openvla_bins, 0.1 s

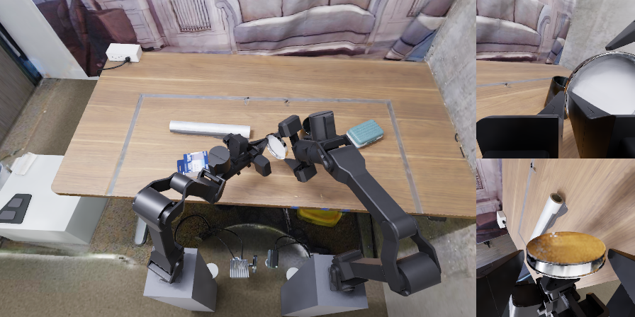R 131 -34 849, -50 -13 86, 38 86 35, 86. L 83 -53 897, 77 -55 33, 61 48 -63, 2. Camera 903, -1 -51 -86

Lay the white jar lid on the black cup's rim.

128 128 128 128 128 128 240 128 128 128 128 128 128 0
